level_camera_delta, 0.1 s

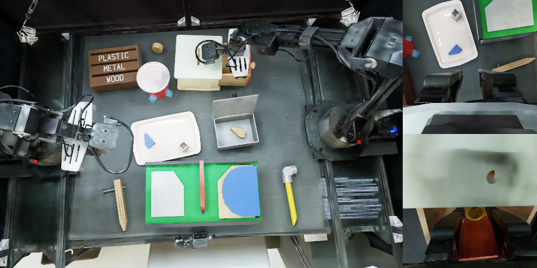R 111 808 418, -1 99 11, -6 -11 99, 34. L -246 637 112, 30 95 -3, -11 0 -99, 22. Camera 852, -1 98 21, 100 1 0

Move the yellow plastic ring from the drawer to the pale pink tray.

R498454498501499501466 L500500500500500500500
